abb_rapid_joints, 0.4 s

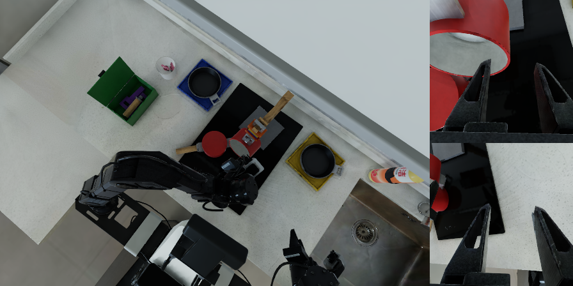R joints 38 56 -27 3 -18 52, 234 -234 203, 61 23 -76, -28 -84 -47, 39. L joints -59 118 -68 -13 49 -15, 347 -3 125, 75 -7 -66, -24 -96 -16, 38. Camera 235 47 900, 14 9 -99, 56 -83 0
T_ROB_R: MoveAbsJ [37.9,56.4,-27.5,3.0,-18.3,51.9], vmax, fine, tool0;
T_ROB_R: g_MoveTo 38.9;
T_ROB_L: MoveAbsJ [-59.2,117.7,-68.2,-12.8,49.3,-14.5], vmax, fine, tool0;
T_ROB_L: g_MoveTo 38.4;

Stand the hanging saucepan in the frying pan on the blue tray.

T_ROB_R: g_MoveTo 40.3;
T_ROB_L: MoveAbsJ [-56.9,120.7,-69.9,-15.6,48.3,-12.9], vmax, fine, tool0;
T_ROB_L: g_MoveTo 25.0;
